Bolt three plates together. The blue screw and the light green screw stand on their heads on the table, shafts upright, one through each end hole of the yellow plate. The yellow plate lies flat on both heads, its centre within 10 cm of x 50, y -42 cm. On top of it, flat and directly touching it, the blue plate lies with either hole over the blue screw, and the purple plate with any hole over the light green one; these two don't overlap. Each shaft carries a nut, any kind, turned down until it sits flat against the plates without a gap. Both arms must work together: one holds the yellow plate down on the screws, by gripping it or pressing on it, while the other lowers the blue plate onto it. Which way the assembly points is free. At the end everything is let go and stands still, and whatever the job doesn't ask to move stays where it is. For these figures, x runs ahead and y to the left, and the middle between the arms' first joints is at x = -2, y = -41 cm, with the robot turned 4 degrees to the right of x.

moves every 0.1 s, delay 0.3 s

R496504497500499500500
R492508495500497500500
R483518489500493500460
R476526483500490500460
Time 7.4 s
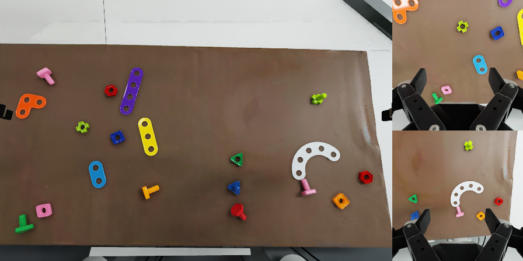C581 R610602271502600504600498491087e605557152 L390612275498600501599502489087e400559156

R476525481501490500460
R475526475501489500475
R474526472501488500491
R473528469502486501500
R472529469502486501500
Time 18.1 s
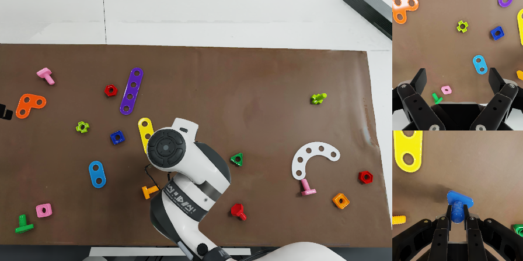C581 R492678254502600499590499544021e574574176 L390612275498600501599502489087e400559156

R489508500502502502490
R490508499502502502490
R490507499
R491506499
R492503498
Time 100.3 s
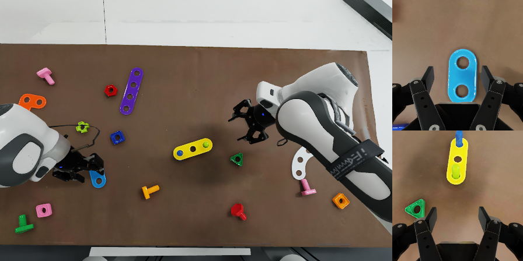C581 R537672276448582477460500592070e603571183 L414683234519587454405504468069e393562163

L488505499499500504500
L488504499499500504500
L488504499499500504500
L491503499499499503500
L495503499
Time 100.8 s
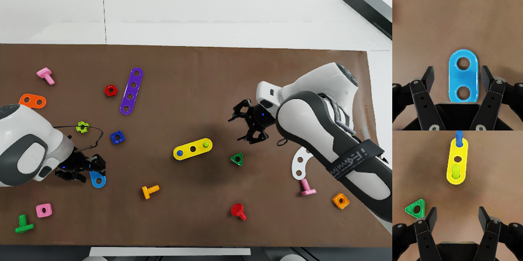C581 R537672276448582477460500592070e603571183 L413685234518587453405503469069e392562164

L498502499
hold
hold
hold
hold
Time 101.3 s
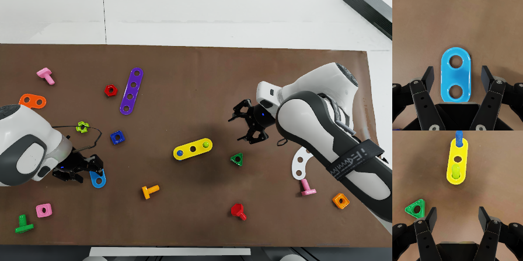C581 R537672276448582477460500592070e603572183 L411686233516586452405501468069e391563164

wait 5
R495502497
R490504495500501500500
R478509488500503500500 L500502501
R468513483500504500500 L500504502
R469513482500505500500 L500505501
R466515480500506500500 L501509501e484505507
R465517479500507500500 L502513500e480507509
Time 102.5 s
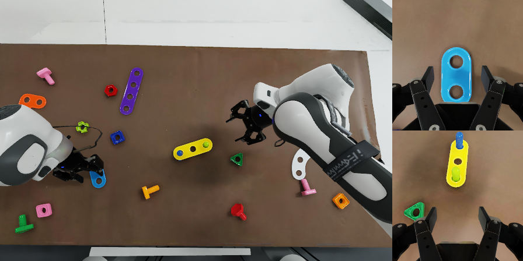C581 R533674274448582477460500591070e602572183 L411686234516587453405501469069e390563164

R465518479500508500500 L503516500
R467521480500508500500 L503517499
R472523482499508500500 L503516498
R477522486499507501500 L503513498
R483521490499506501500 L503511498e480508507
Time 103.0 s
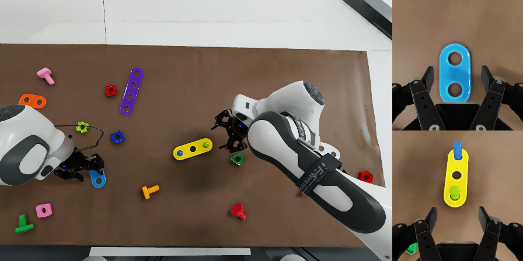C581 R520680268447582479463500593070e598572183 L410688234515587453405499469069e387564165

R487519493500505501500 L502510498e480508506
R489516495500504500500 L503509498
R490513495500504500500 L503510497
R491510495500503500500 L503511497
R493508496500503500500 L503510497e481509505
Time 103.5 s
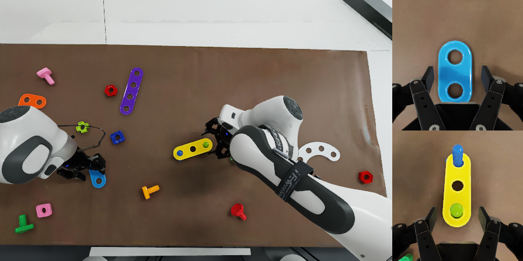C581 R513688264446582481466500594070e596573185 L410691235515587453405499469069e382566167

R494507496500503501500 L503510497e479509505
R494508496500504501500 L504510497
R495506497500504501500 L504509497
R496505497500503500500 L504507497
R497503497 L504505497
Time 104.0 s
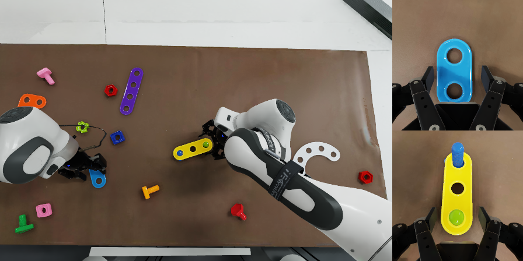C581 R511691264446582481467500594070e595575186 L410693235515587453405499469069e378567168

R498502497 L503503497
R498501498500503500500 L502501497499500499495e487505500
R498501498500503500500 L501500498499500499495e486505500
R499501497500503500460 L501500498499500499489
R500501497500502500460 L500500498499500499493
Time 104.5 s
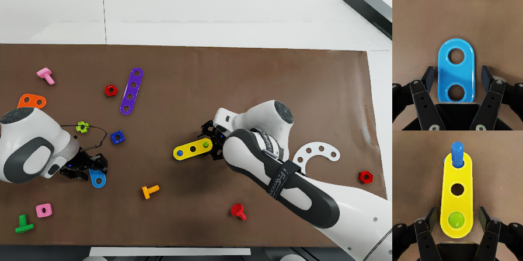C581 R510691263446582481467500594070e595575186 L411694234515587453405500469067e375569169

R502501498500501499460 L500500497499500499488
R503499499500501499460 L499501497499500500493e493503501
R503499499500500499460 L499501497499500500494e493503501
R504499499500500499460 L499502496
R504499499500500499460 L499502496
